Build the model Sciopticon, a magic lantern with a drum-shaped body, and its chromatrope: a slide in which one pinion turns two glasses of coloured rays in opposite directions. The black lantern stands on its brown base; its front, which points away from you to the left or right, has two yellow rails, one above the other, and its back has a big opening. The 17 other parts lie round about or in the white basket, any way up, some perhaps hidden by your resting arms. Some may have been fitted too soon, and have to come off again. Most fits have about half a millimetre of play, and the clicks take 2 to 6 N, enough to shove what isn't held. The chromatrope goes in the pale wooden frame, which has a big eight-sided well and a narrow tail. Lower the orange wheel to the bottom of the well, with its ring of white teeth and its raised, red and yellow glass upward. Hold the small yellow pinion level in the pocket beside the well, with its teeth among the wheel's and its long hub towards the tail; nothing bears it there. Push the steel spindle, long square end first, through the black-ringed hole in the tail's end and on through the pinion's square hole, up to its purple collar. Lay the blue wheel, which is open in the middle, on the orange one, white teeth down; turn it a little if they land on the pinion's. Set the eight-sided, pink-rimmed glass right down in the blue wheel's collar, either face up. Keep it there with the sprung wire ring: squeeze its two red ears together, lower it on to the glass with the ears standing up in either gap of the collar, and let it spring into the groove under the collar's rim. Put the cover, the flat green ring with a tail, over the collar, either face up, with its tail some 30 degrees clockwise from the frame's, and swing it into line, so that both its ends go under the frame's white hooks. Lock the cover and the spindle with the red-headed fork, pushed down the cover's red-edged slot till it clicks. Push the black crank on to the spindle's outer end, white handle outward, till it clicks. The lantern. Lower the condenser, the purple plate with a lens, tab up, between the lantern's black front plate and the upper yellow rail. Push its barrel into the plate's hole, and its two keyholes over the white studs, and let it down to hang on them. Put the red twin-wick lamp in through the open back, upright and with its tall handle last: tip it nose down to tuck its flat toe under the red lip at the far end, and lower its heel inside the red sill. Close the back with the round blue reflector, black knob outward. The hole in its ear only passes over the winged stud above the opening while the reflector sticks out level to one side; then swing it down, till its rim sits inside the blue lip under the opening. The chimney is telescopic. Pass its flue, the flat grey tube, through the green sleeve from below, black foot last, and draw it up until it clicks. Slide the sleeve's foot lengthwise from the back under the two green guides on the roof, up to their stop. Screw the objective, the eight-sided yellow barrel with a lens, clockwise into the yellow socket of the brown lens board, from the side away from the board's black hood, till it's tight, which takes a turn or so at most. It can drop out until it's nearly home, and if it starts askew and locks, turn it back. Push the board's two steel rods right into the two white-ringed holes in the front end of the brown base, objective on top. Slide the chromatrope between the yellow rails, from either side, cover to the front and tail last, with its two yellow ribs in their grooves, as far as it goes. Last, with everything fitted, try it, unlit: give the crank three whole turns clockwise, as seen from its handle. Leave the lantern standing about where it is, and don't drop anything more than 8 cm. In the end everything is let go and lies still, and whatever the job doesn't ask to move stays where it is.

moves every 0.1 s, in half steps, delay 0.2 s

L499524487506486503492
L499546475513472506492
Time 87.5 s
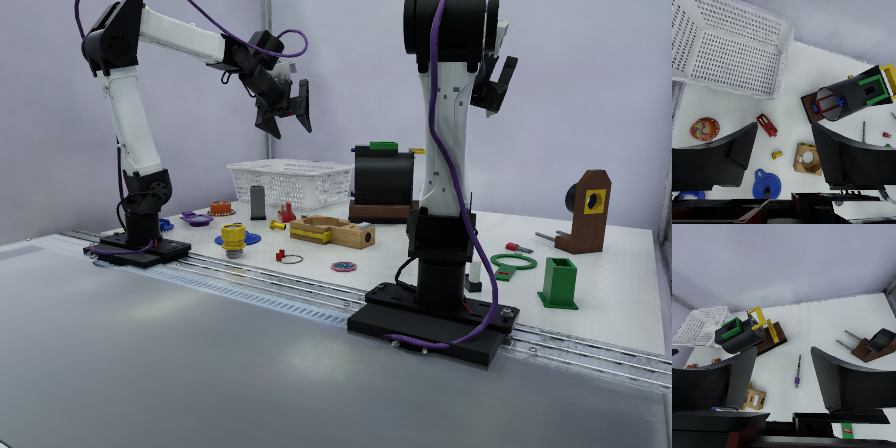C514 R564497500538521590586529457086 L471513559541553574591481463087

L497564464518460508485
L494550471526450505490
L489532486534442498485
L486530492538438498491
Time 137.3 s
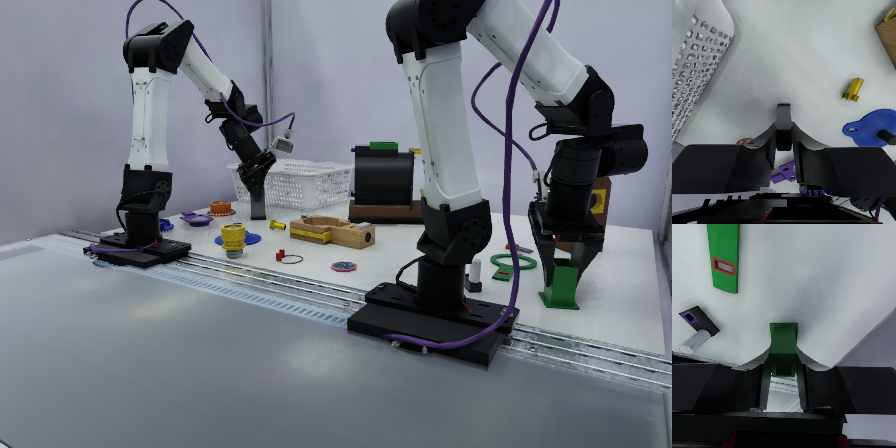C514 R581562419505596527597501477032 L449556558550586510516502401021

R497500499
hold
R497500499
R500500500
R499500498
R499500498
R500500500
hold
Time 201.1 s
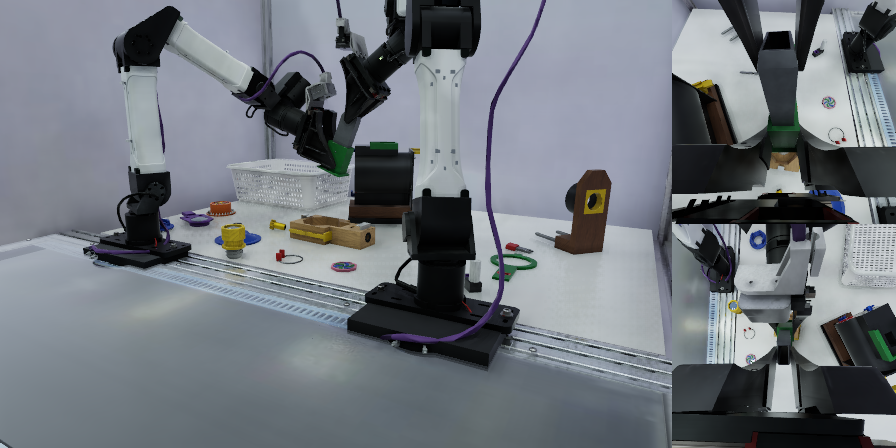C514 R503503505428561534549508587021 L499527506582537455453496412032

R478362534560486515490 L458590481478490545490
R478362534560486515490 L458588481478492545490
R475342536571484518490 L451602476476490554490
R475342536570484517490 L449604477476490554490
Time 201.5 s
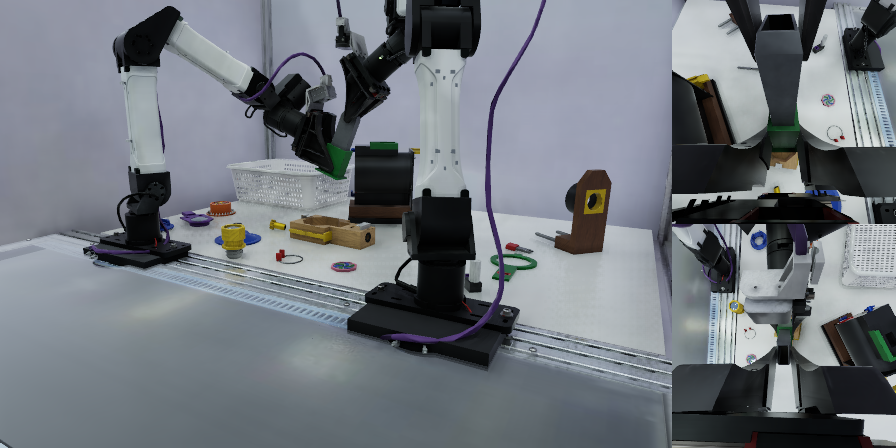C514 R502503504428561534549509587021 L499528505581538455454495411032

R475342536570484517490 L449602477476488554490
R475342536570484517490 L450602478476488554490
R475342536570484517490 L450602478476488554490
R475344536570484517490 L450602478476488554490
R476346538569484518490 L448604479476488554490
R476352538569486518490 L448610479474488555490
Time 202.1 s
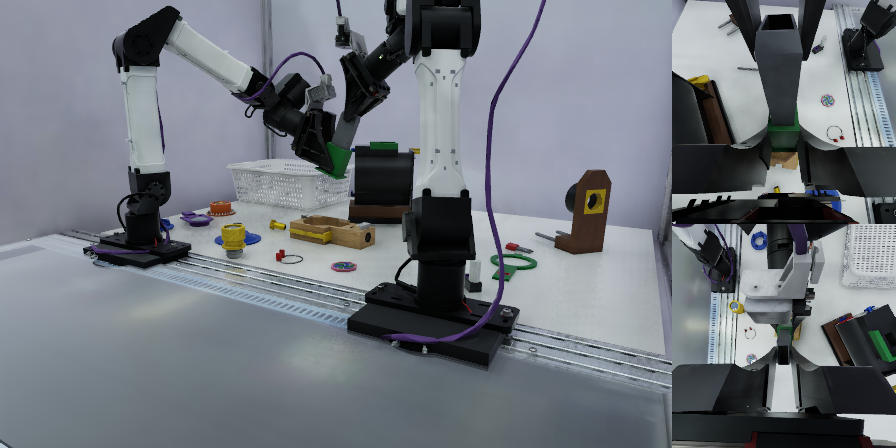C514 R502503504428561534548508587021 L499527505581537455454496412032

R476362538566486517490 L447616478474488557490
R471362538567484519490 L443630471469488562490
R472374540562484519490 L440640470467488566490
R472392540557484517490 L434654467464488573490
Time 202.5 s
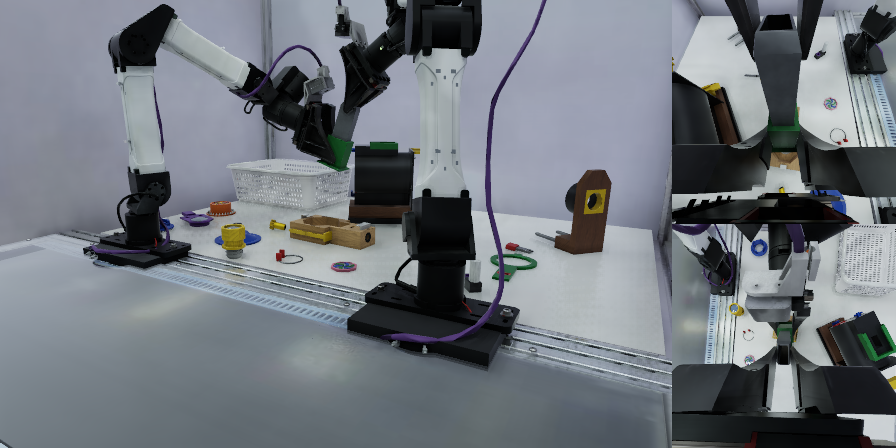C514 R502498504428559537548504588021 L500523506583535457454500411032

R472406540551484516490 L431666466461488576490
R473414541549484515490 L430670465461488579490
R473414541549484515490 L430670465461488579490
R473414541549484515490 L429670466461488579490
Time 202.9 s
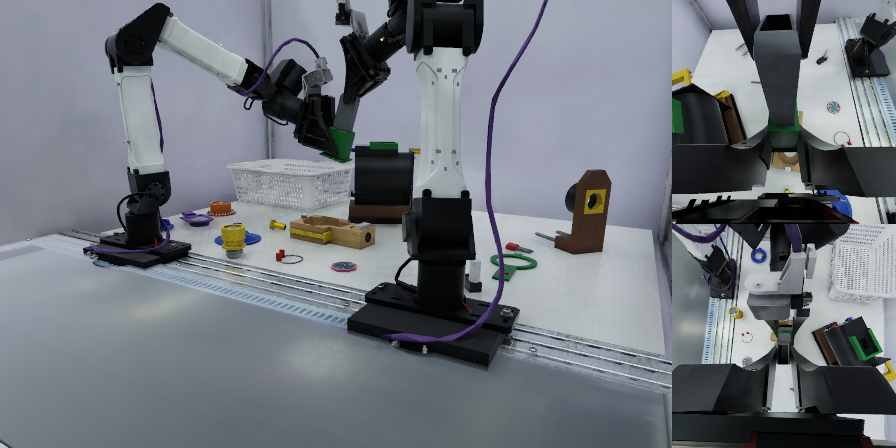C514 R502493504427556540548500588021 L501519507585531458454506411032

R472418540547484516490 L427672464461488579490
R474422539546486515490 L426674462461488579490
R474428539545486513490 L425678460459488580490
R477432537541488511490 L425682460460490582490
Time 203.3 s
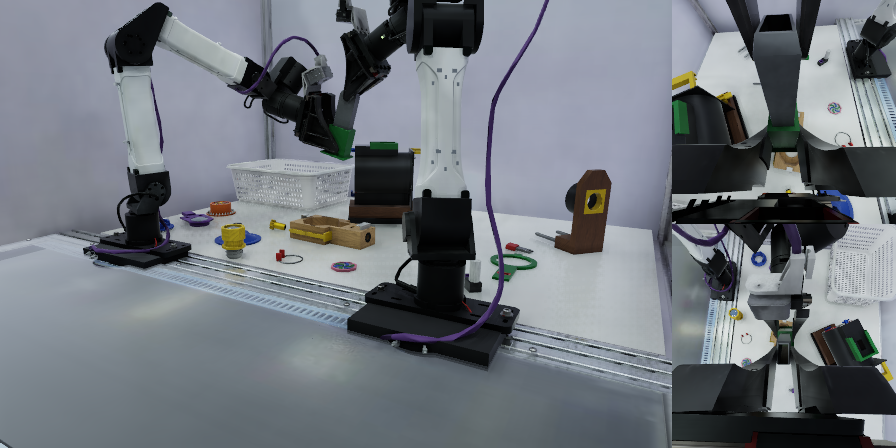C514 R502492505426554540547498588021 L501517507586530458454507411032

R480440537538490510490 L424686459457490584490
R483446538536490509490 L422692455456490587490
R484450535533490508490 L421696454456490587490
R500500500500500500490 L500500500500500500490
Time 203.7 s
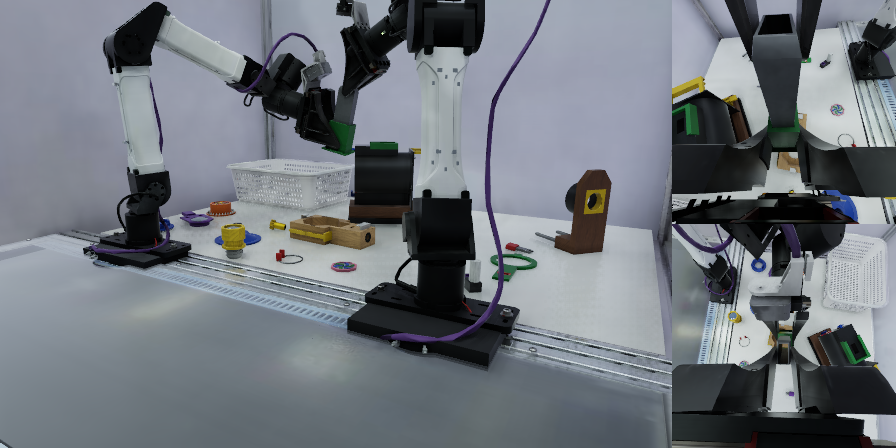C514 R501489505425551542546495589021 L502515508587529459455510411032

R500500500
R500504500 L499514498497500506490
R503534505489502497490 L493546492488500519490
R508574514475506496490 L491586489477500532490
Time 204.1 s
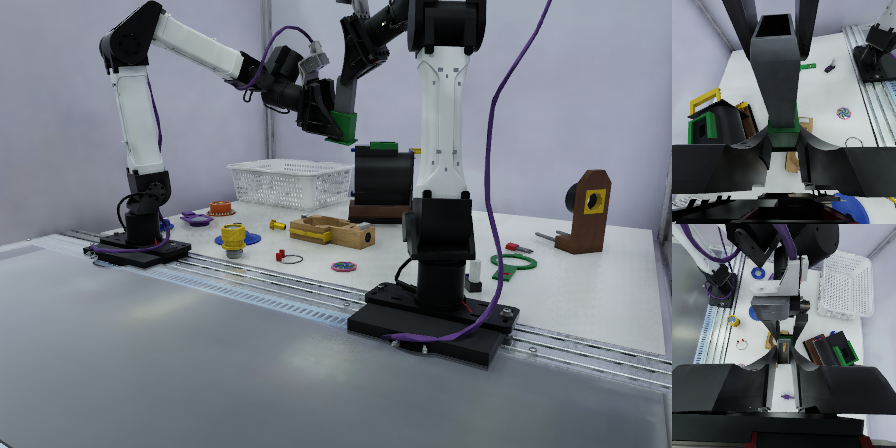C514 R500481505423545545544487589021 L503507509589523461457521412032

R511596519466508494490 L490606487472500540490
R511596519466508494490 L489606486472500540490
R510596517466508494490 L487606487472500540490
R510592517466508494490 L488604488472500540490
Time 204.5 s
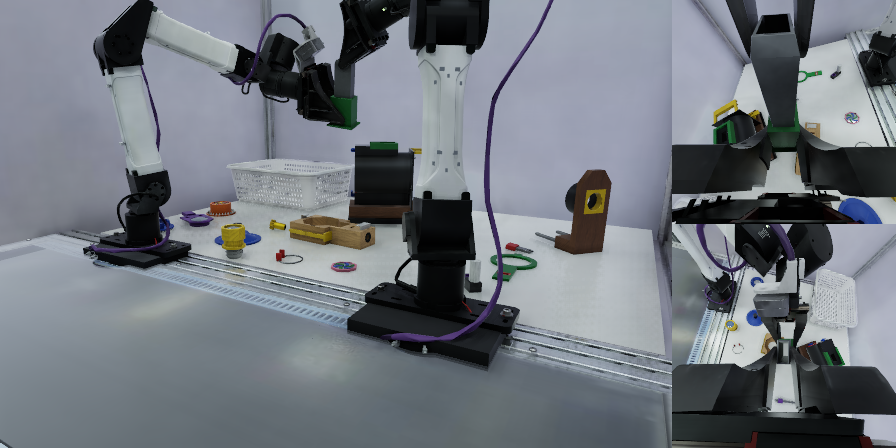C514 R499476504421541546543481589021 L504501510591519462458527413032

R511582514469508495490 L491598489473500537490
R512570512474508495490 L493586488477500532490
R511556503478508494490 L495572487482500525490
R508538498483508494490 L497552488486502520490
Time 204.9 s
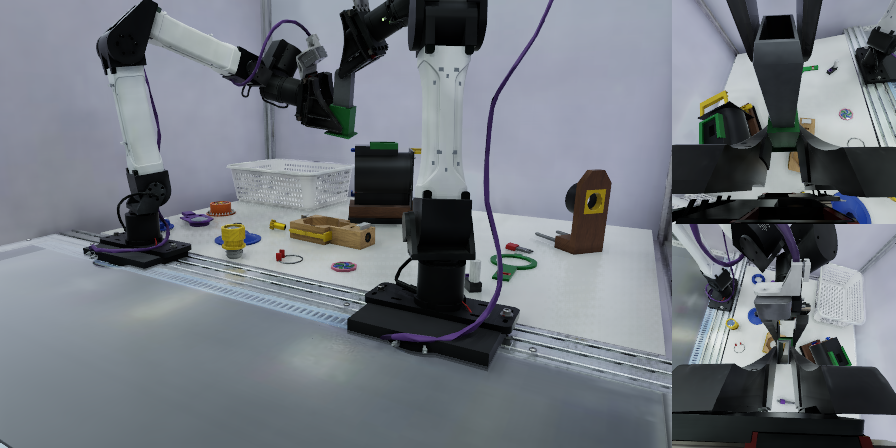C514 R500481506421543544543487589021 L503507510589524462457519412032

R508520493490506494490 L498532489491502512490
R507506491494504494490 L499518491493500509490
R504498491 L499510494496500505490
R502494492 L499506498
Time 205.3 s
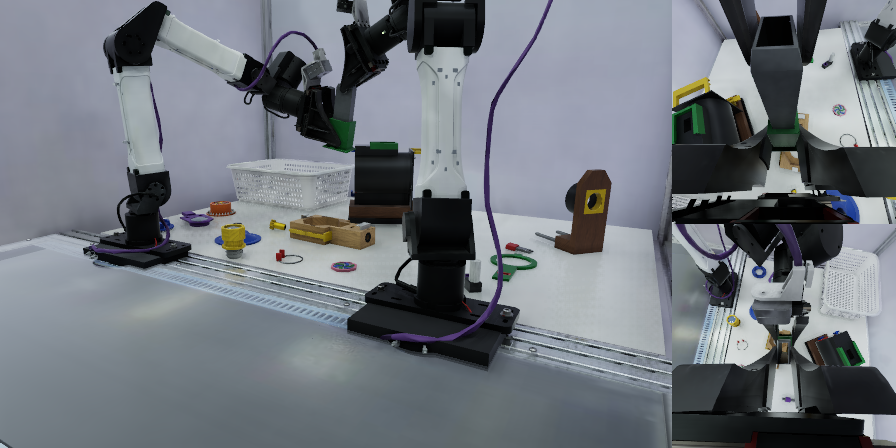C514 R500488507423547542544493589021 L502514509587529460455510411032

R501492495
R501490495
R500488496
R501488497
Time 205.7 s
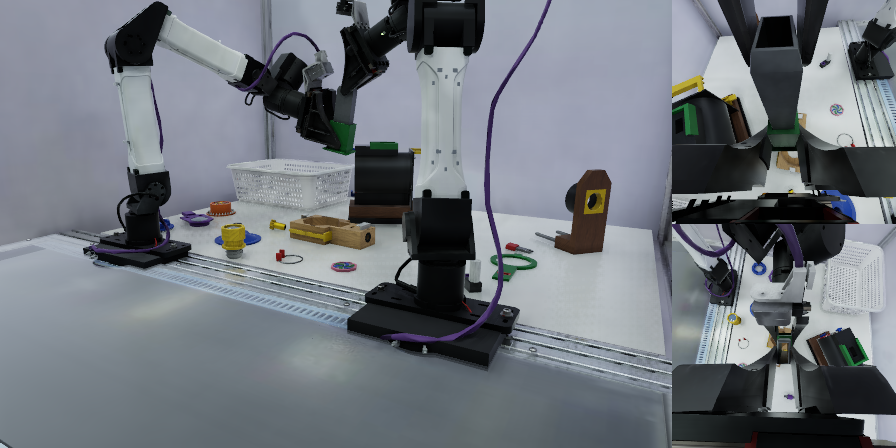C514 R501489506424549542545494589021 L502515508586530459455509411032

R501488497
R501488497 L500498504
R499488498 L499500505
R499490498 L499500505
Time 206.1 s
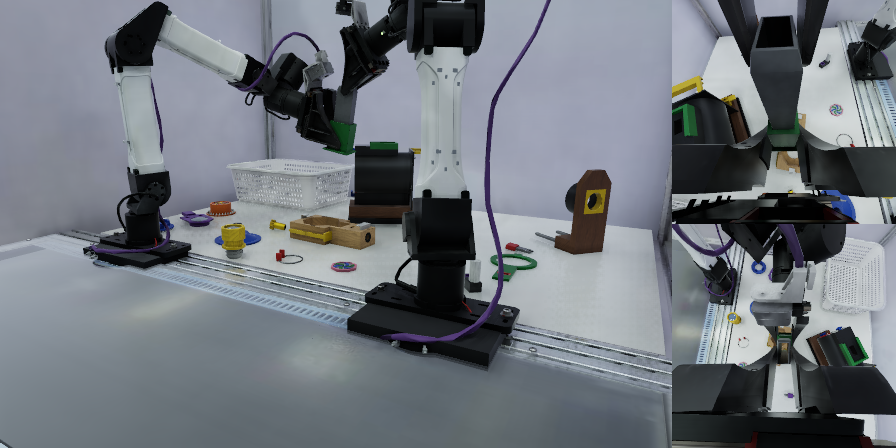C514 R501489506424550542546494589021 L502515508586530459455508411032

R499490498 L499500505
R500490500 L498502504
R497490499504498502540 L498502504
R497492499504498502540 L498502504
R497494499502500503536
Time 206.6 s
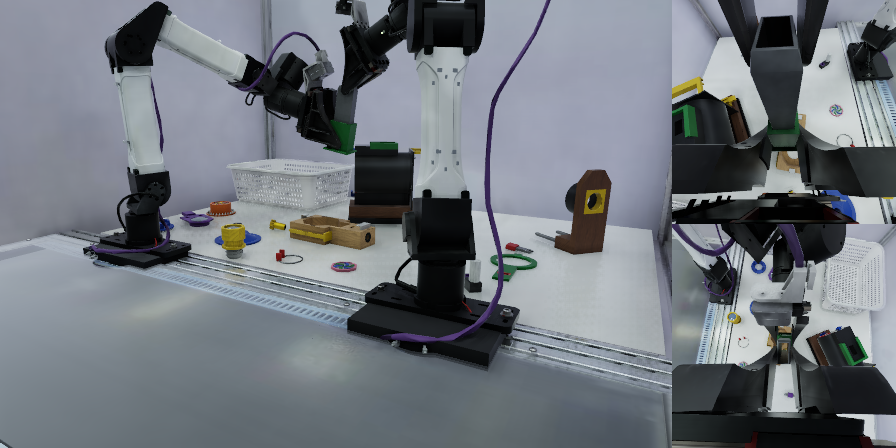C514 R501488506424550542545494589022 L502515508586530459455508411032

R502512499 L506482506505500492490
R504526502490504499500 L510468508509502488490
R502534503487504498500 L511466507508502486490
R502534503487504498500 L511466507508502486490
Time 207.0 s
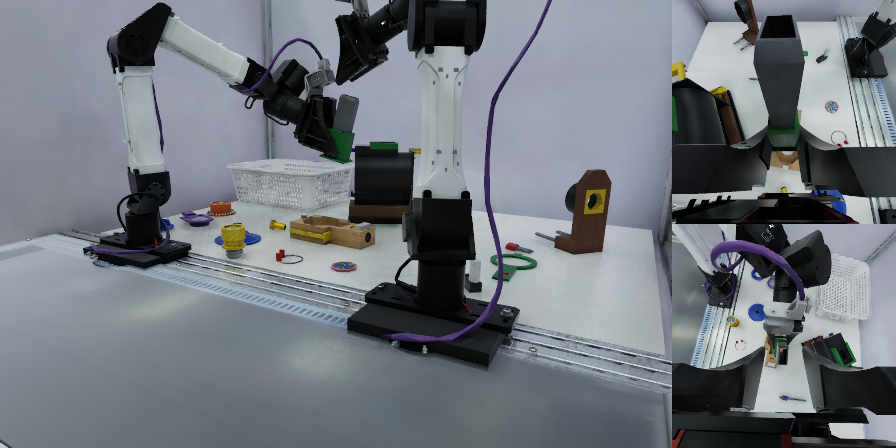C514 R500483505423546544544488589060 L501520507584534458455502411032

R519510493487504498500 L510466508508500486490
R536482486490504499500 L509470507507502489490
R554466470493502500500 L505474504506502490490
R569462455 L504476502503502494490
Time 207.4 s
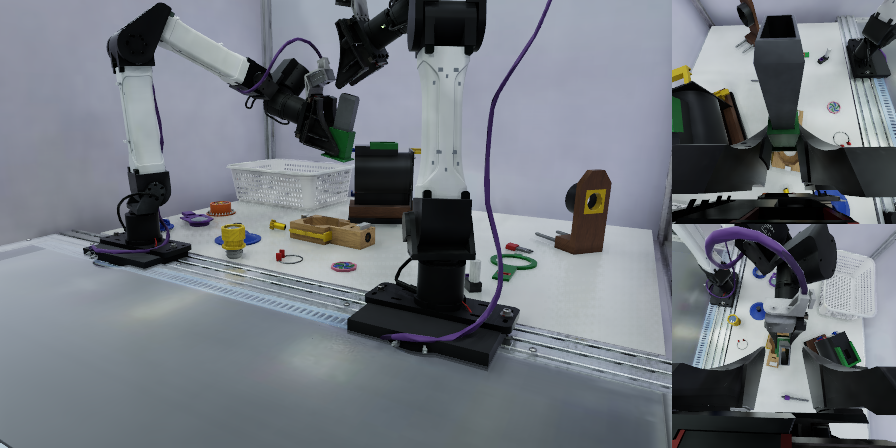C514 R500485505423547543544490589060 L501519507585533459455504411032

R569484436491498501500 L503478501503500494490
R564502427489494502500 L500482500
R553510424491492501500 L499490498
R534502436494492501500
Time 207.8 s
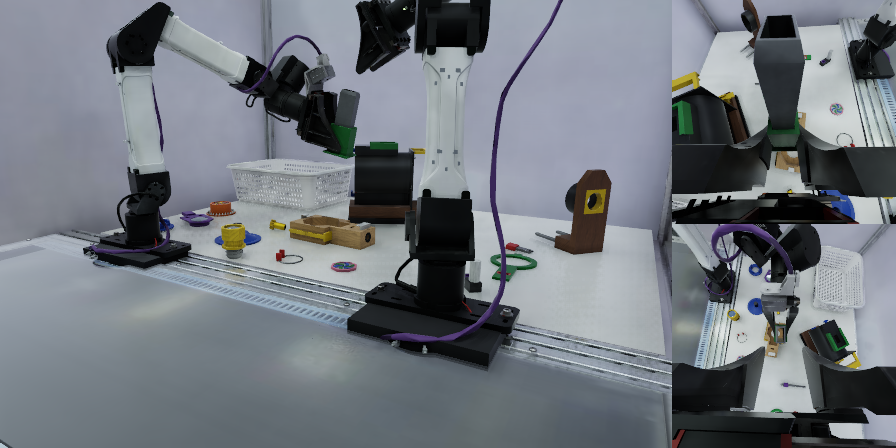C514 R510478502425547546547489587060 L502517508586531459455507411032

R522496438497492502500 L499506498
R515492442499492503500 L498508501
R517492446499494503500 L500508500
R517492450499494503500 L500508500
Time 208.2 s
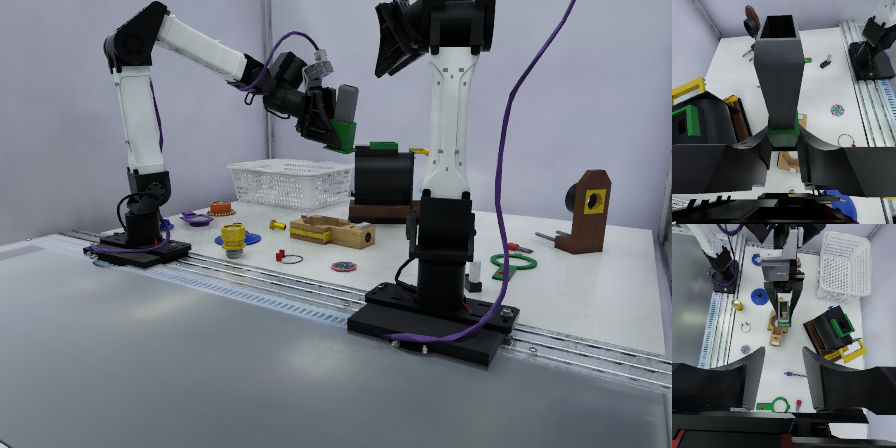C514 R519480495425550544547492588060 L502515508587529459455510411032

R511494456498494504500 L499508498
R507494461498494504500 L499508498
R506492464499494505500 L500508500
R502494464500498504500 L499508498
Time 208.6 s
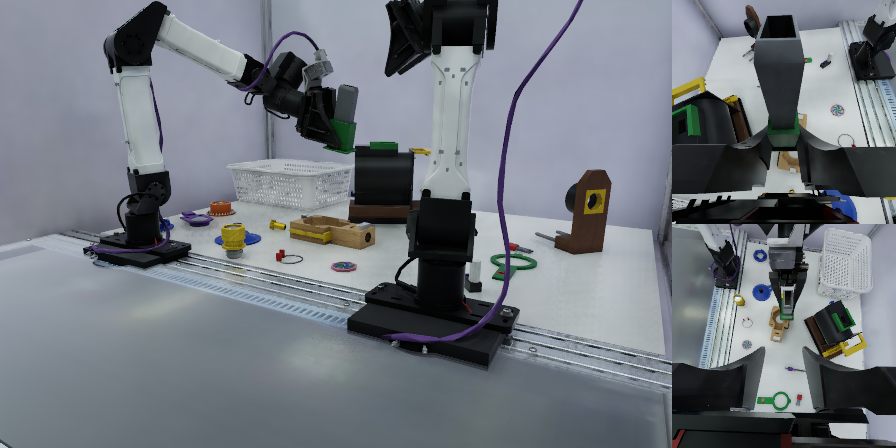C514 R523480491425550544546491588060 L502515508587529460455510411032

R498492469 L499508498
R495490475 L499508498
R492492482499498505500 L500508500
R493494483497498506500 L500508500
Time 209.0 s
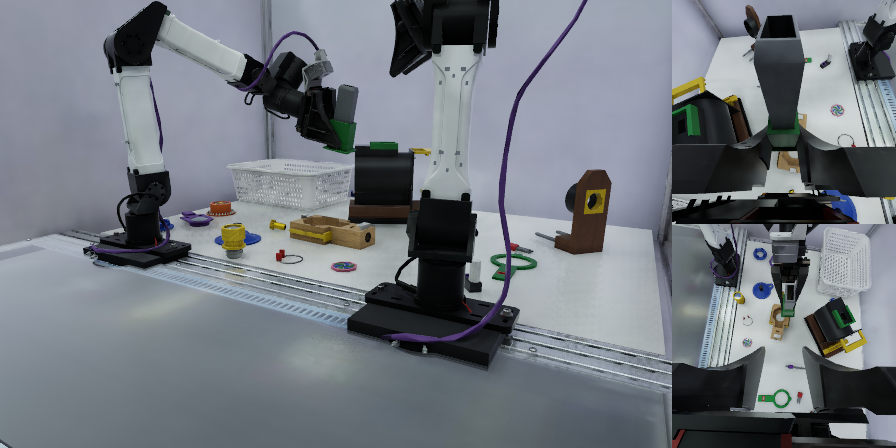C514 R525480488426550545547490588060 L502515508587529460455510411032

R493494483497498506500 L500506500
R493494483497498506500 L500506500
R494494485 L500506500
R496494489 L500506500
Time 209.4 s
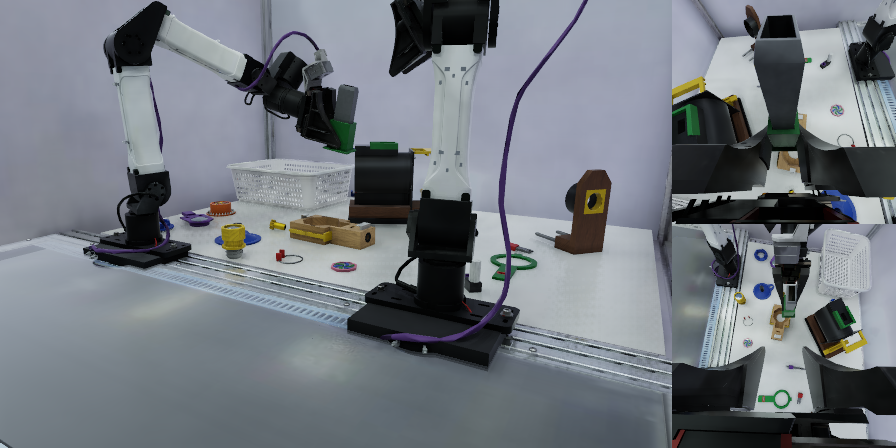C514 R525480487425549545546491588060 L502515508587529460455509411032

R497496490 L500506500
R499498494 L500506500
R500500496 L500504500
hold
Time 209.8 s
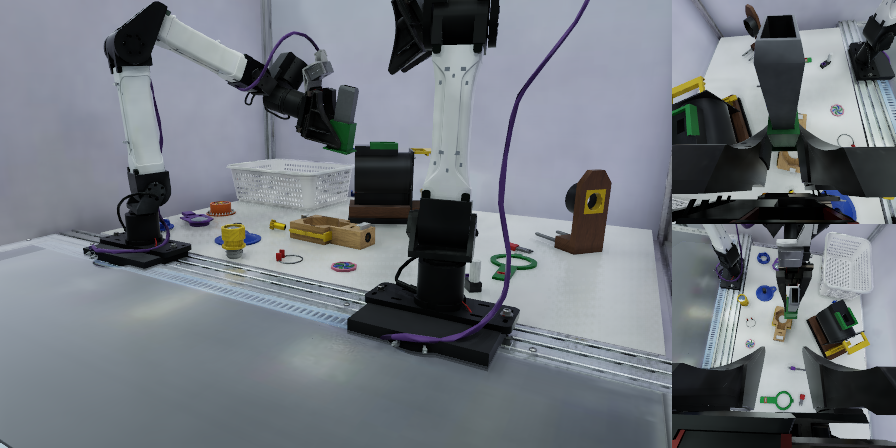C514 R524479486424548544546492588060 L502515508587530459455509411032

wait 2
L503478536496492498490
L505456571494482494490
L508442595492476491490
L511432601495474487490
L513434585495478484490
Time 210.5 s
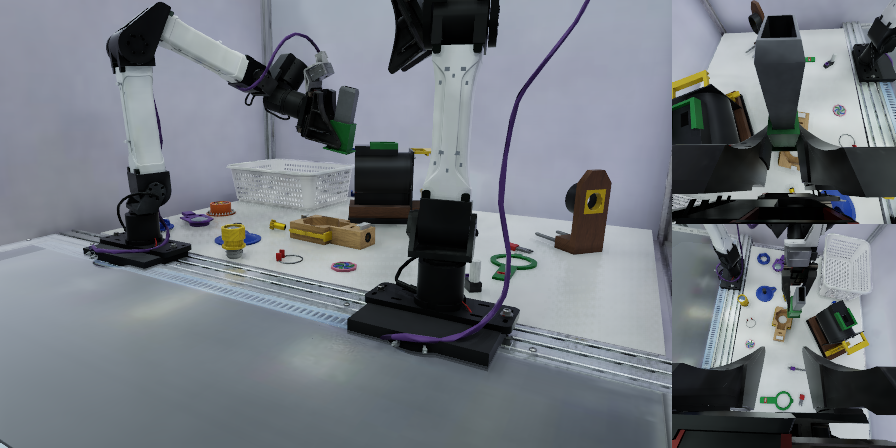C514 R524479486424547544546491588060 L502514514588529463460506409032

L517442583495480484490
L517444588496480481490
L517446592497478483490
L515448596499478482490
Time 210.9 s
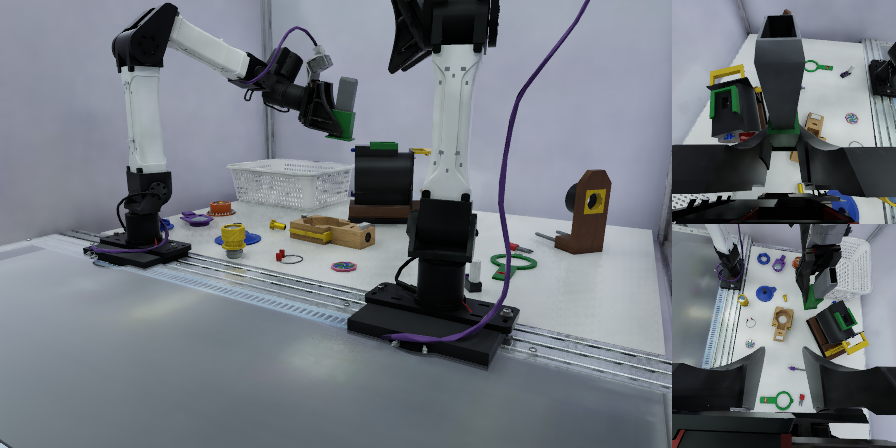C514 R524479486424547544546491588060 L503509528593525474473503404032

L516450598500476481490
L516454598502476480490
L518468589503476482490
L521478578504478484490
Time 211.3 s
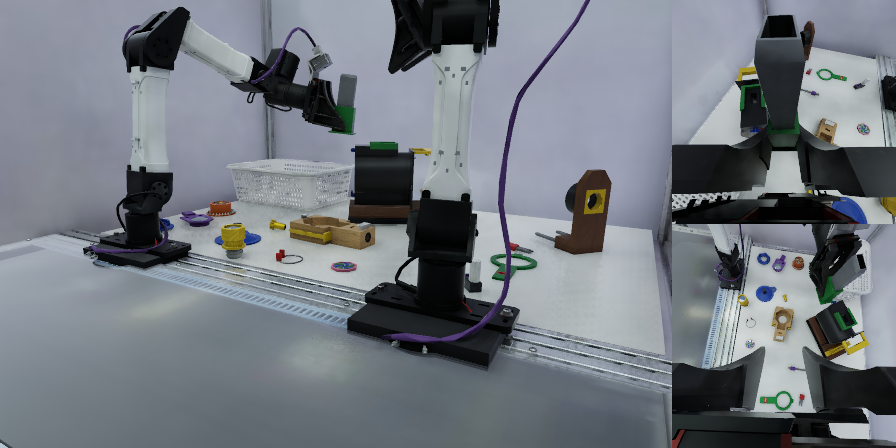C514 R524479486424547544546491588060 L504507539596520483482499402032

L522482568505480485490
L516476555508484486490
L516478542509488488490
L514478531512490488490
